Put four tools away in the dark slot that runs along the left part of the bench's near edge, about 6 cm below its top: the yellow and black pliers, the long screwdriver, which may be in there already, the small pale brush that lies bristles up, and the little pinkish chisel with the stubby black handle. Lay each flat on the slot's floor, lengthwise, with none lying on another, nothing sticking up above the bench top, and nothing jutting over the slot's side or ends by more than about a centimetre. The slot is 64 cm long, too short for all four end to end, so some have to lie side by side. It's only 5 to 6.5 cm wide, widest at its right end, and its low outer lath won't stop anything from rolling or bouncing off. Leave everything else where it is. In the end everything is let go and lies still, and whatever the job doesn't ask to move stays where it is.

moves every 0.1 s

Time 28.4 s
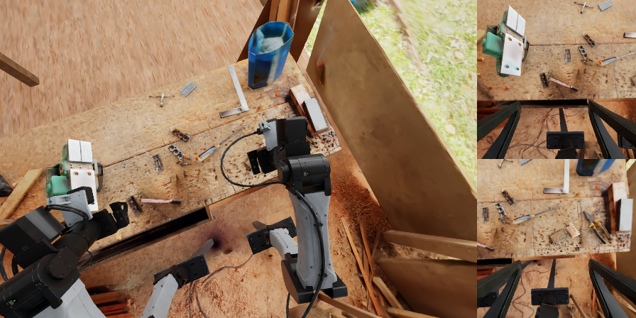C575 R524642294483590540594502535098 L409640249480587545593502537098

L504508501500495499500
L507517502500490499500
L514533503501479497486
L519541502502469497486
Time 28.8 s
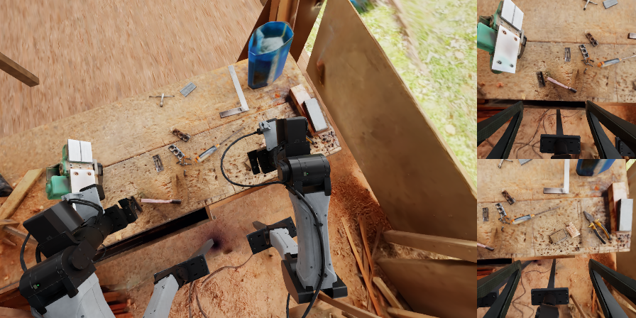C575 R524642294483590540594502535098 L413649252479588543590501543088

L521549501502460496482
L519553500503454496488
L516556500504450497483
L515555500505448498489
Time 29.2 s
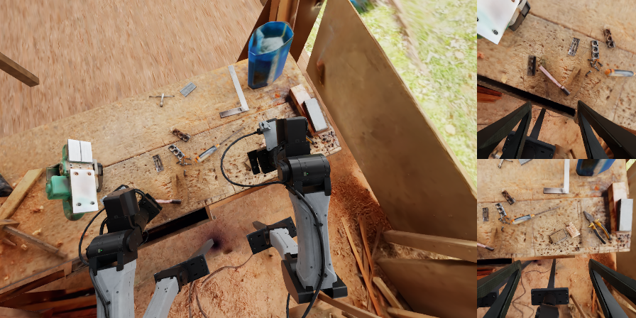C575 R524642294483590540594502535098 L424668254469590532570498572064

L514554502507447499484
L515557504507447499488
L514552503508450500486
L512546503509454501491
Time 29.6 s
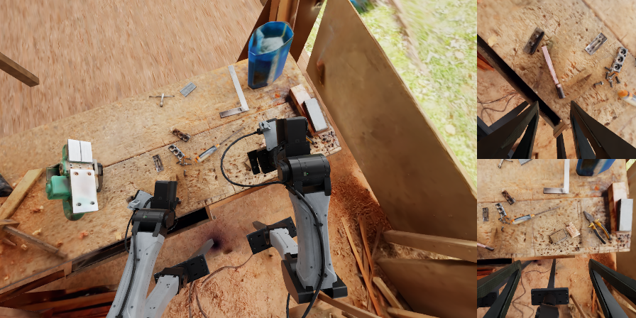C575 R524642294483590540594502535098 L432687256460590517532496595044

L507532503509464502493
L503522501507473502500
L499510500506483503500
L498504500504490503500
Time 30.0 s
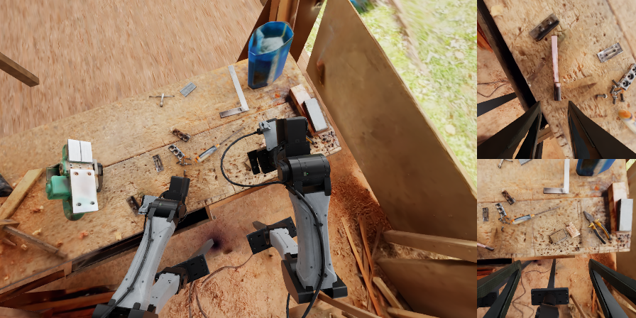C575 R524642294483590540594502535098 L434693257456589511507491599040

L497502499502495503500
L497502499501497503500
L498502499501498503500
L498502499500498503500
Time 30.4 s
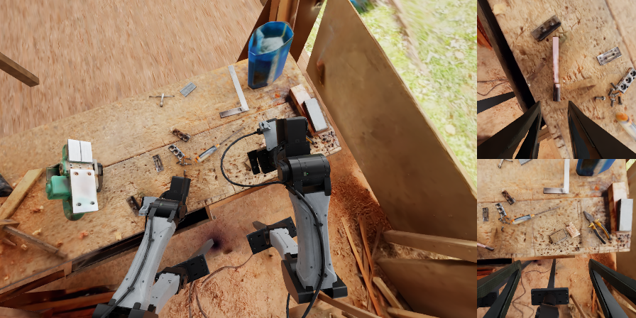C575 R524642294483590540594502535098 L434693257455589511504490599040

L498502499
L498502500
hold
hold
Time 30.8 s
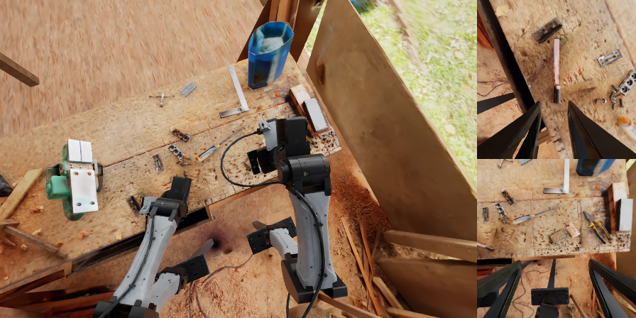C575 R524642294483590540594502535098 L433694257453588510503490599040

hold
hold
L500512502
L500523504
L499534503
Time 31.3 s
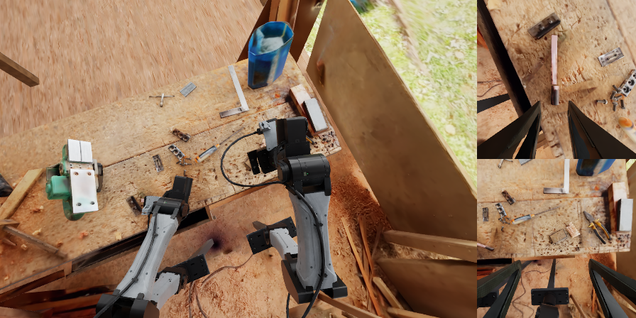C575 R524642294483590540594502535098 L434699259454588512503488599040

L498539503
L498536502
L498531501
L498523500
